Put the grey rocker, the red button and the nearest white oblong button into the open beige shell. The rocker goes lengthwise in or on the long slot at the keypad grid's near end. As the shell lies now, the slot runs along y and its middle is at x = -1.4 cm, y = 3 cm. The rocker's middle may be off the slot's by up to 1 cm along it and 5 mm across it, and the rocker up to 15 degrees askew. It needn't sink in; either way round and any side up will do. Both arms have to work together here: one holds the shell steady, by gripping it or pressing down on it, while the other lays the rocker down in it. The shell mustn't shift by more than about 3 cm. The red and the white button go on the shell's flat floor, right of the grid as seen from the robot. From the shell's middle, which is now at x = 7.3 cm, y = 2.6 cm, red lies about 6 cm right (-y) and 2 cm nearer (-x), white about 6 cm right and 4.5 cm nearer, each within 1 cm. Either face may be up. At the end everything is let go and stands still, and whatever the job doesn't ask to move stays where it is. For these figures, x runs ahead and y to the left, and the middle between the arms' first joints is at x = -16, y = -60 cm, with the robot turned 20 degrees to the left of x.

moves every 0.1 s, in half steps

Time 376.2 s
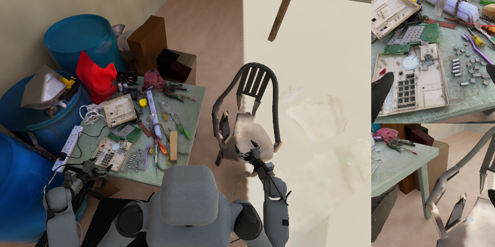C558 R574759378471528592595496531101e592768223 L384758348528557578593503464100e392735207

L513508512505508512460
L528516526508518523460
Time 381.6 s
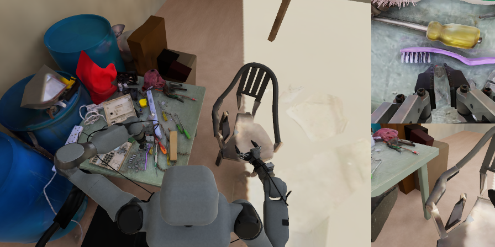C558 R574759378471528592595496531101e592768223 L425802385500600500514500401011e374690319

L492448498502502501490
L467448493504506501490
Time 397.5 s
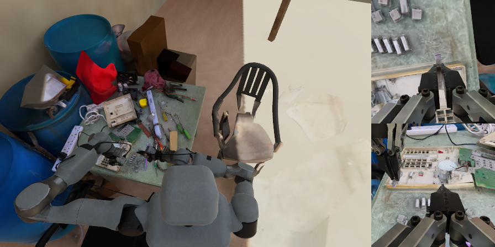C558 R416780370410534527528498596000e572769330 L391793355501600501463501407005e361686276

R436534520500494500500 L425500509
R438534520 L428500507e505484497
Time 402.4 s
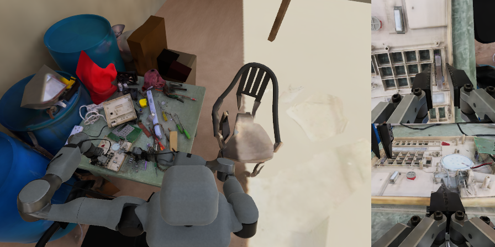C558 R391799377409532525526498597000e549767336 L362801359500600501469501405016e361686279

R506520500
R506520500
R507520498 L500488500
R506520500 L500476500
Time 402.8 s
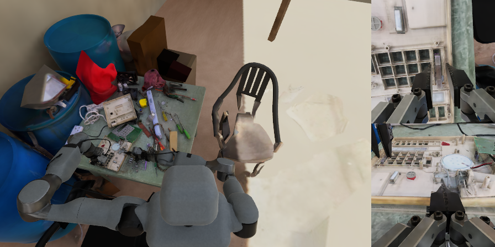C558 R391799377409532525526498597000e549767336 L362800359500600501469501405016e361686278

R507496498 L500458500
R507472498 L500448500
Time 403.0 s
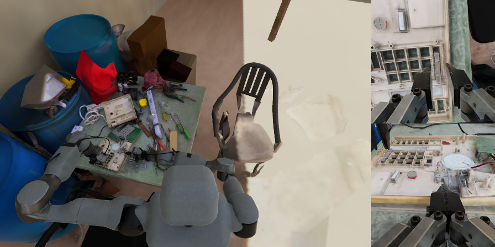C558 R392798376409534525526499597000e549767336 L362796359500600501469501405016e361684277

R515442498 L499438502
R519416499 L499432502
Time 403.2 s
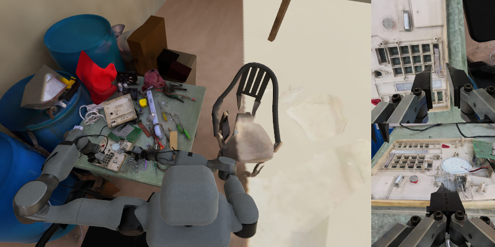C558 R394793376410535525526499597000e551765337 L362790359500600501469501405016e362681276

R524416494 L498434501e519446497
R527426491 L498440501e523442500
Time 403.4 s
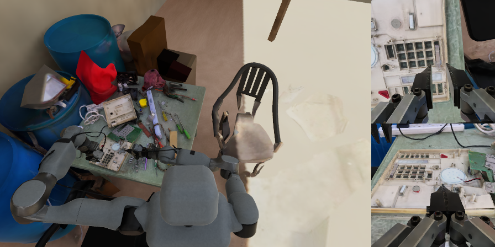C558 R396786376410535525526499597000e554764338 L362783359501600501469501405016e364676276

R518456495 L496466499
R506480500e508490508 L497490497
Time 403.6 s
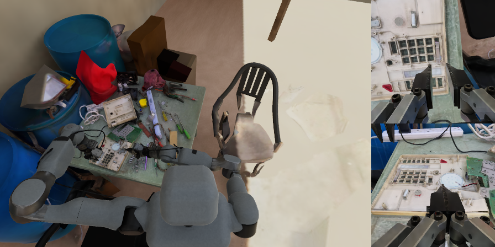C558 R398782375409534525526499597000e556763339 L362780359500600501469501405016e365673276

R502496501e502492507 L499500496
hold
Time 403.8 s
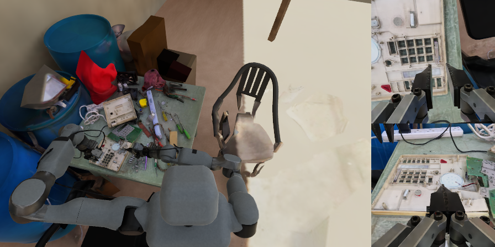C558 R398782375409534525526499597000e556762340 L361780359500600501469501405016e365673276

hold
hold
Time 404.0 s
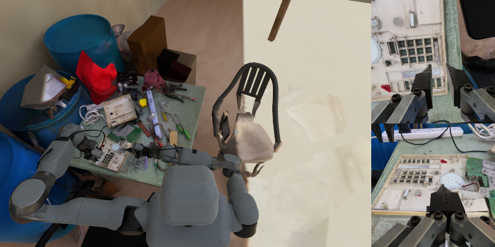C558 R398782375409534525526499597000e556762340 L361780359500600501469501405016e365673276

hold
hold
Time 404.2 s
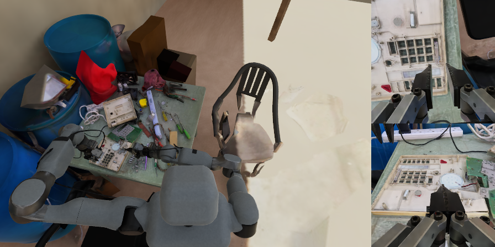C558 R398782375409534525526499597000e557762340 L362780359500600501469501405016e365673275

hold
hold
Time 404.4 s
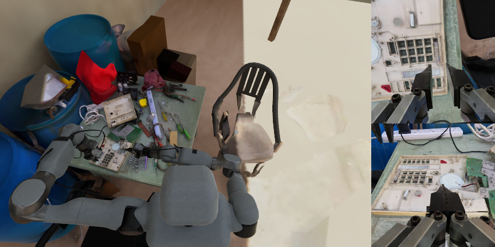C558 R398782375409534525526499597000e557762340 L362780359500600501469501405016e365673275

hold
hold
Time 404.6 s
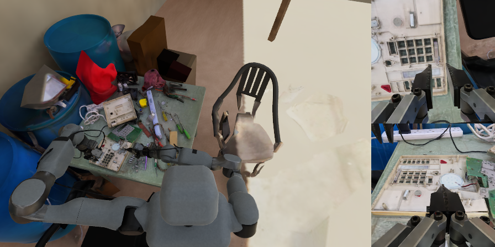C558 R398781375409534525526499597000e557762340 L362780359500600501469501405016e365673275

hold
hold
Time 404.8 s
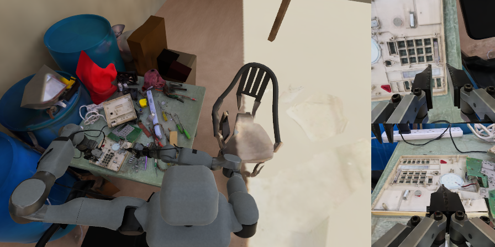C558 R398781375409534525526499597000e557762340 L362780359500600501469501405016e365673275

hold
hold
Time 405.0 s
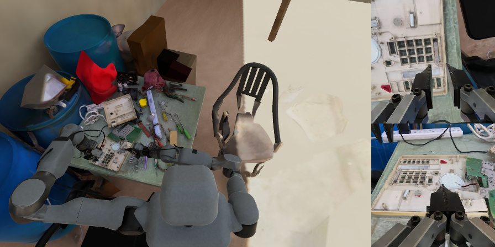C558 R398781375409534525526499597000e557762340 L362780359500600501469501405016e365673275

done
